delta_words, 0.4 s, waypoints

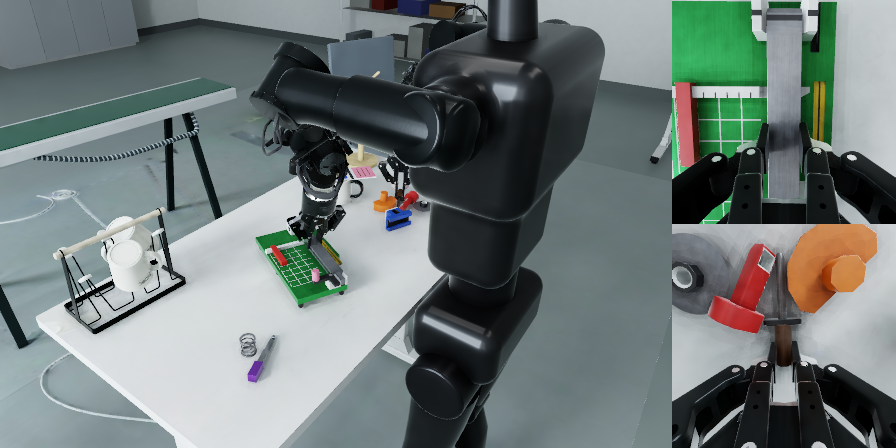R 183 690 1323, -1 100 -5, -98 1 21, 16. L -54 648 997, -13 96 26, 89 0 45, 26. Camera 704, 0 52 86, 100 0 0

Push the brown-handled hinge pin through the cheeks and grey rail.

R right 1 up 58 away 2 cw 6 close 16 L close 26
